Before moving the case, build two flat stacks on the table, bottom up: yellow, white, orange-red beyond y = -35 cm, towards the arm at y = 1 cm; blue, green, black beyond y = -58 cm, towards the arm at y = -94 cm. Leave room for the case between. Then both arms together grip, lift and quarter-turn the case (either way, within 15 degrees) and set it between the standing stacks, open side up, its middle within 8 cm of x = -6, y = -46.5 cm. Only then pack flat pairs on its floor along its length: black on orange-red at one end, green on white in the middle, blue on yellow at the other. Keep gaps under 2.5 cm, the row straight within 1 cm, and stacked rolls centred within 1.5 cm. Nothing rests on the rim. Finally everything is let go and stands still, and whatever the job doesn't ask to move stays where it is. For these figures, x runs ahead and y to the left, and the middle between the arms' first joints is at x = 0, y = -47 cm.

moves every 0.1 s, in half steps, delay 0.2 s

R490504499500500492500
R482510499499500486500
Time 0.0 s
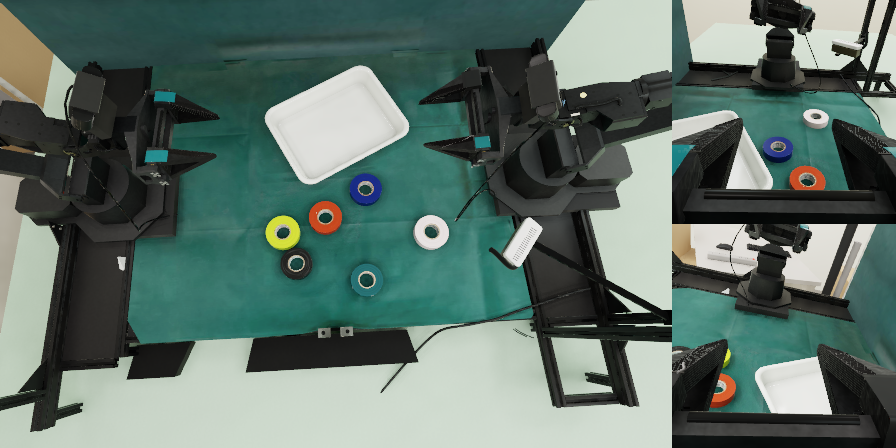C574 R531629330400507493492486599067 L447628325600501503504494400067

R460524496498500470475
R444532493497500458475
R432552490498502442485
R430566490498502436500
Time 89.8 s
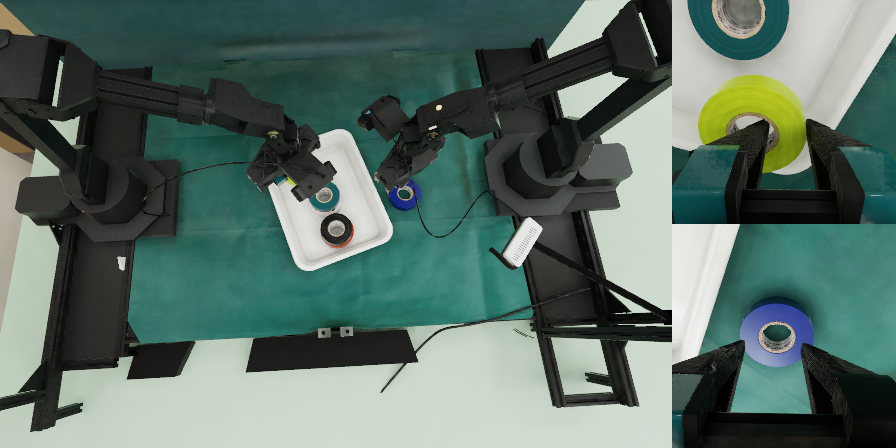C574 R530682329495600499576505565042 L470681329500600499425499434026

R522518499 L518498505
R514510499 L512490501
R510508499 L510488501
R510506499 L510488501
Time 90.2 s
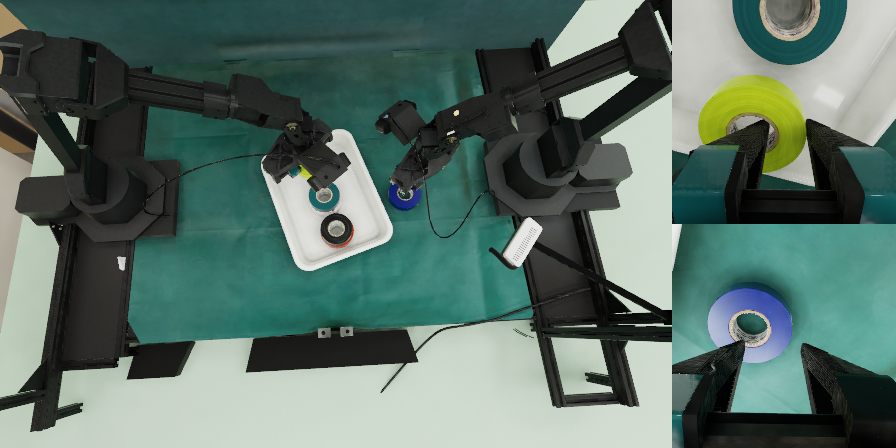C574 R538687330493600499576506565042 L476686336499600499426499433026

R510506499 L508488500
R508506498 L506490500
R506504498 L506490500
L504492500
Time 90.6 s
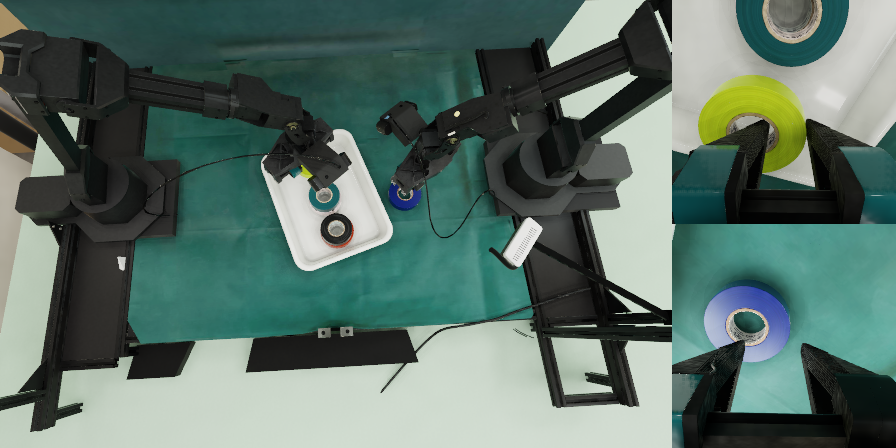C574 R539688329494600499575506565042 L477686335500600498425499433026

L502494500
L500494500
L500494500
L500494500
L500494500
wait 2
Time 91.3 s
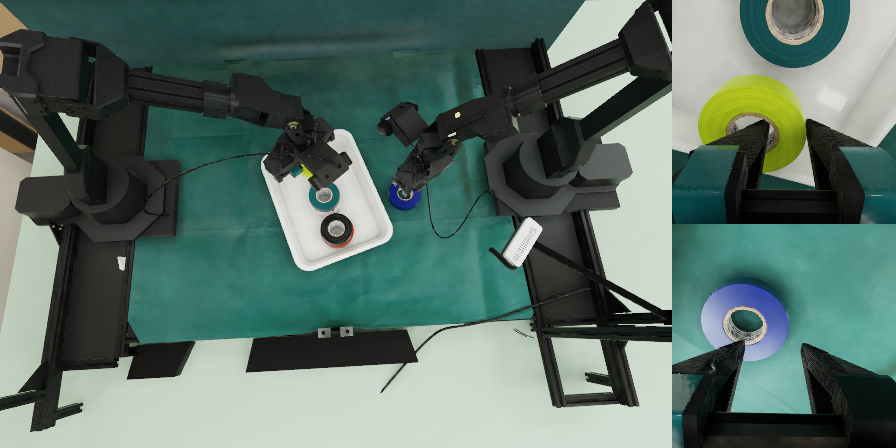C574 R539688329494600499575505565042 L478685335501600498425500434026

hold
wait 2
R500512500 L500522502502500502490
R498522500500500496500 L500538502
R500528500 L496550502500500504490
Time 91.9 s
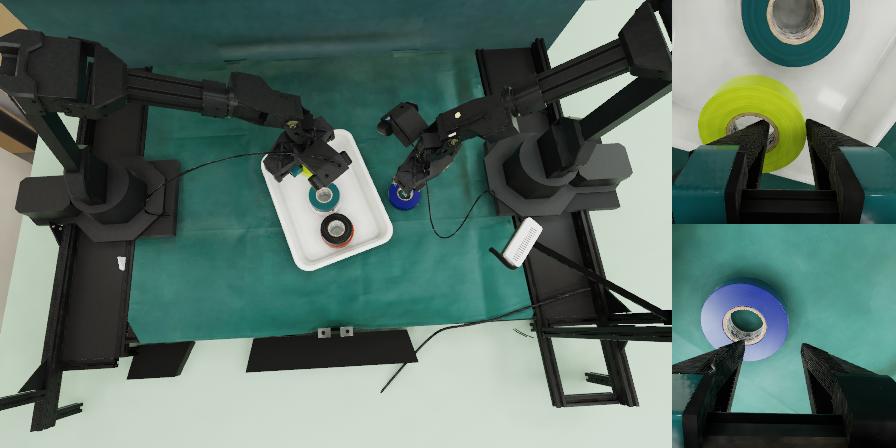C574 R539688329494600499575506565042 L478685336502600499425500434026

R500526500 L490556499500500508490
R500524500500500494500 L488554499499500510490
R502526500500500494500 L488550499500500508490
R502524500 L488546499500500508490
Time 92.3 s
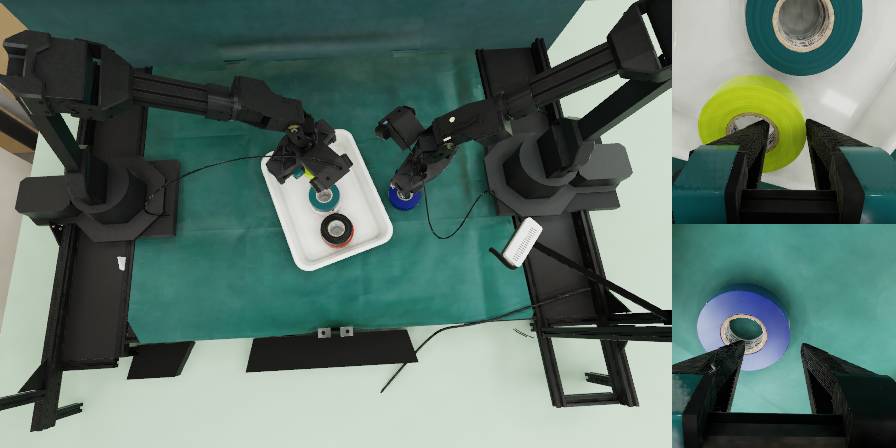C574 R539691329495600499576505565042 L479688336503600499425502434026

R500520500500500496500 L488542499500500506490
R500518500 L490540499500500506490
R500520500 L488540499500500506490
R502520500500500496500 L486542499500500508490
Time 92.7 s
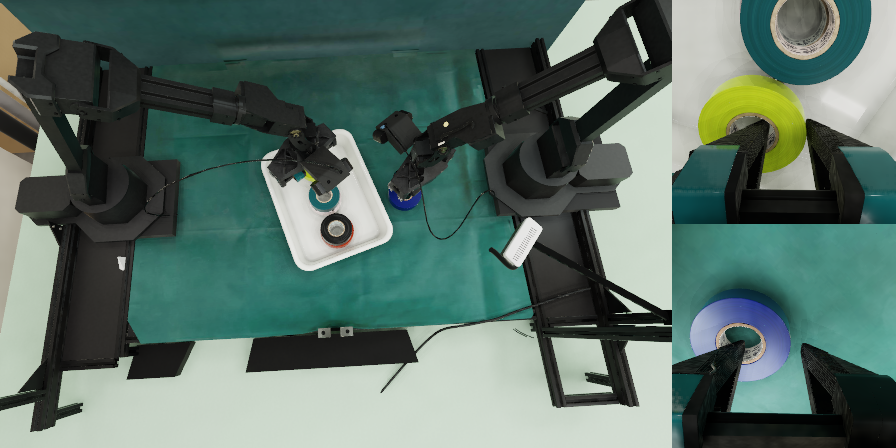C574 R539695329497600499576503565042 L479692336502600499425501434026

R502514500 L488536499500500508490
R502508500 L488530499500500508490
R500504500 L488526499500500506490
R502504500 L488524499500500506490
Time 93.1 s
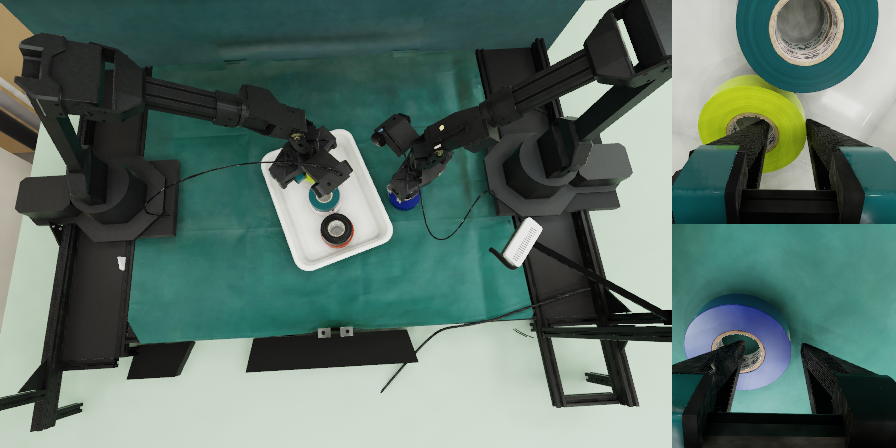C574 R539697329498600499576502565042 L479694336502600499425501434026

R502504500 L488524499500500506490
L490516499
L494510500
L498506500
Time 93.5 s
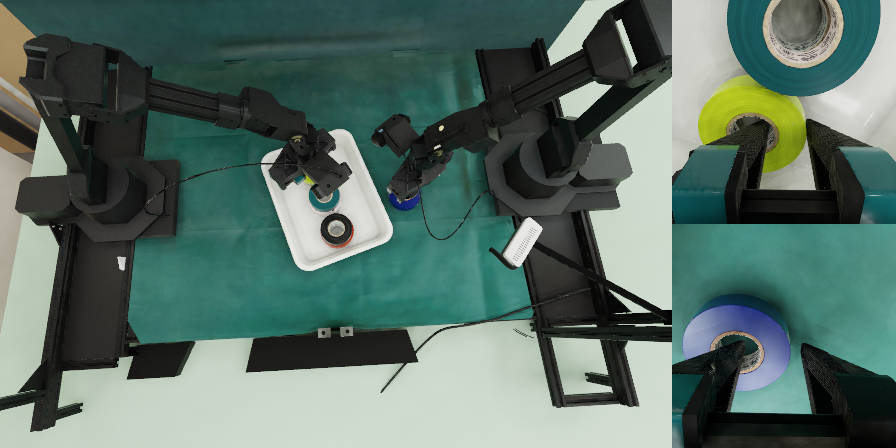C574 R539698329499600499576501565042 L478696336501600499425500434026

L498506500
hold
hold
hold
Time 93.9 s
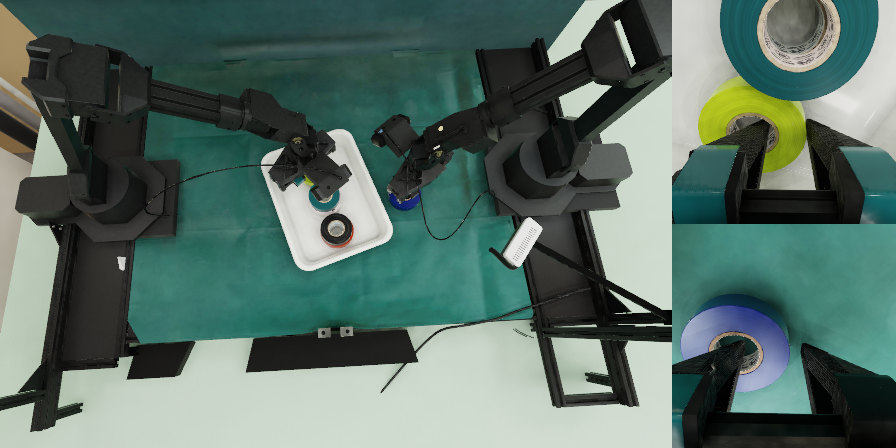C574 R539698329499600499576501565042 L478697336500600499425500434026

hold
R498500500500500500460 L498500502500500502517
R498500500500500500460 L498500502498500502517
R498500500500500500473 L498500502498498500515
R498500500500500500477 L502496502
R498500500500500500477 L502496502
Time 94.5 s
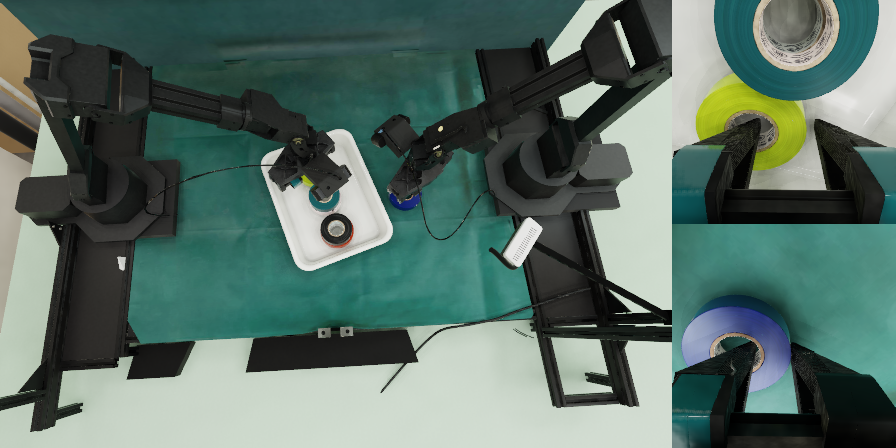C574 R539698329500600499576501565024 L477698336499600499425498434041

R498498500500500500477 L502496502
R492476500 L508472504500500496500
R486452499500500504490 L512446505500500494500
R482410501 L506414500500500494500
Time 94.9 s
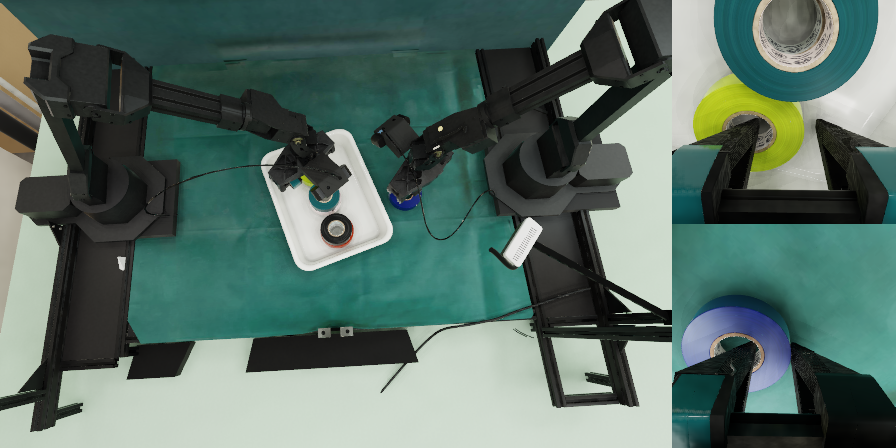C574 R539698329500600499576500565024 L477698335499600499425498434042

R480378503 L500392496502500492500
R443372515 L467390476502502494500
R404380528500500506490 L438396458
R371408542500502506490 L409412442500502498525
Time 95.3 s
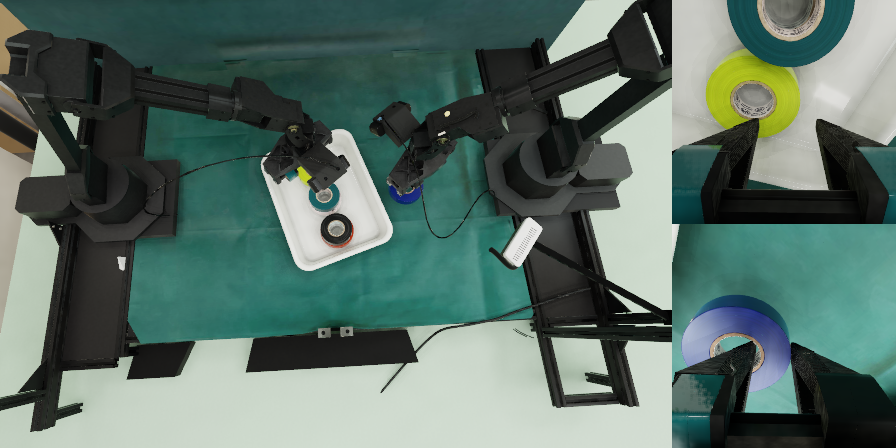C574 R537684329500600499576501566024 L475687336499600499425498433042

R357436547 L396426435498502500525
R351462549 L390438435498504500515
R347476549 L386446435
R353510549 L388458435
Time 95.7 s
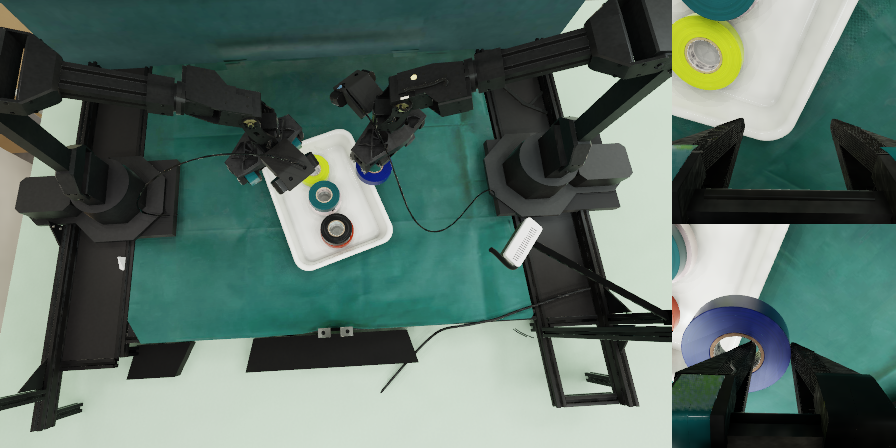C574 R519671334498600499576502565024 L462674330499600499425499433065

R361536546500500502490 L392466437
R406552532500500500490 L419488451
R445550521 L444506467
R475524513 L471512480
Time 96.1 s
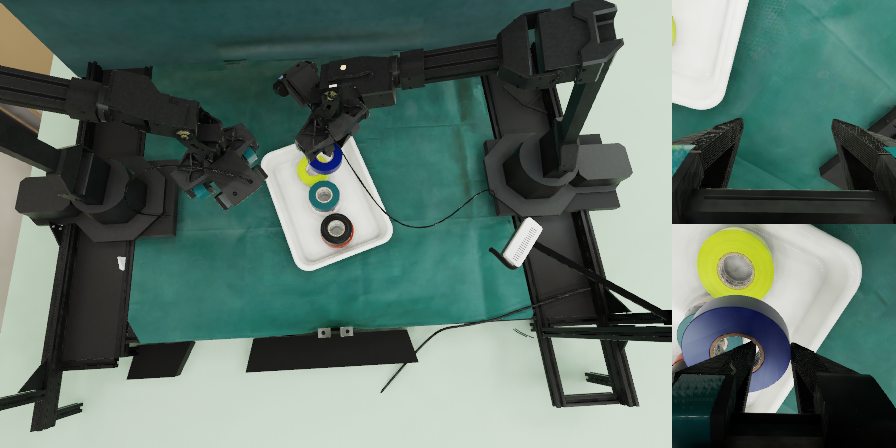C574 R494673341499600499576501565024 L443666321500600499425499434067

R485498509 L489508487
R490484507 L499504490
R490482507 L500502492
R492482507 L500500492
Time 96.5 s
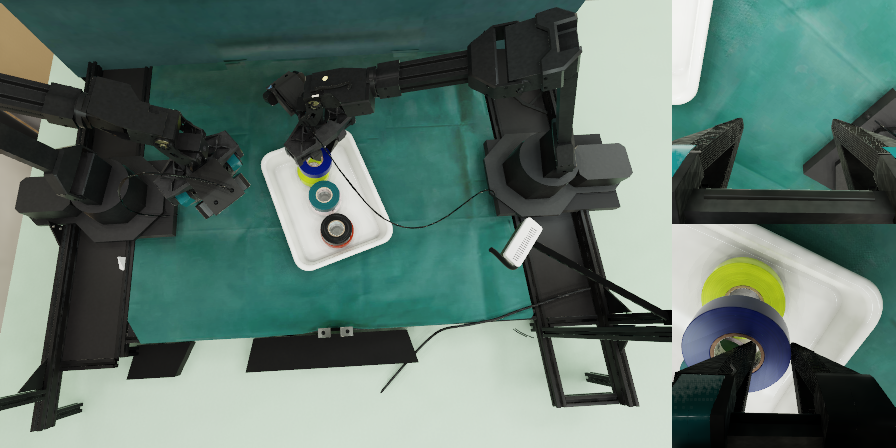C574 R488682343501600499576500565024 L436666317500600499425499434067

R492480505 L500500492
R494482506 L500500492
R496486504 L500502494
R496486504
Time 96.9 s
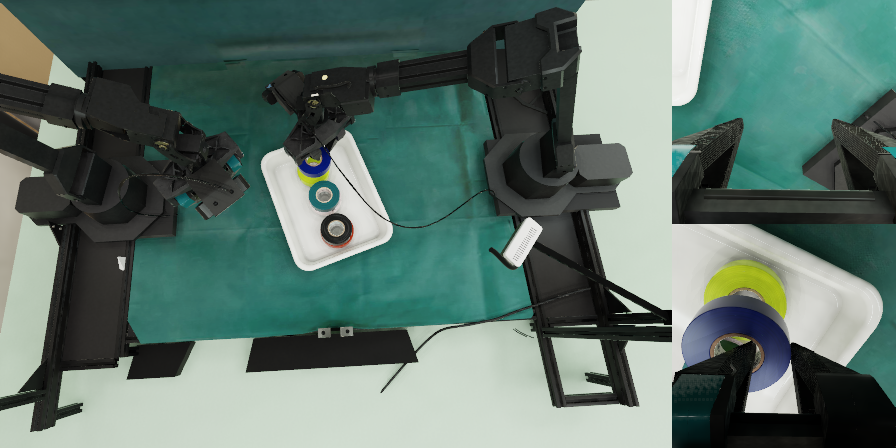C574 R487681343501600499576500565024 L436666317500600499424499434067

R498486504
R498488500
R498492500
hold
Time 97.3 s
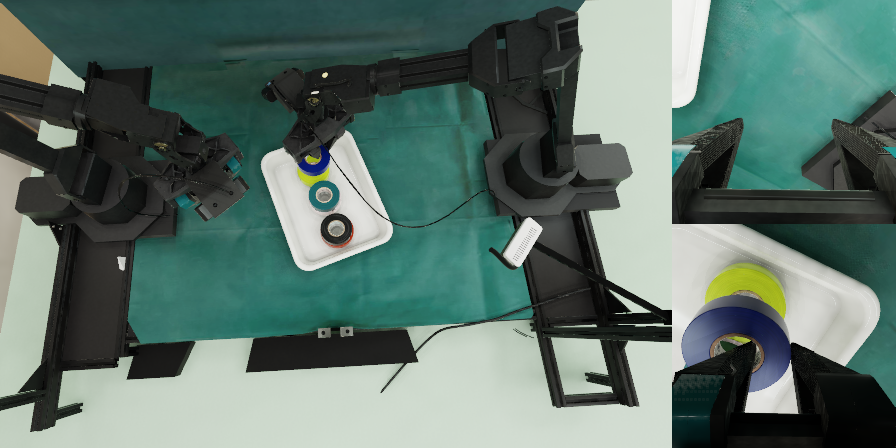C574 R487680344500600499576501565024 L436666316500600499424499435067

hold
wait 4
R500522502500500498490
R496536502
R496546504500500496490
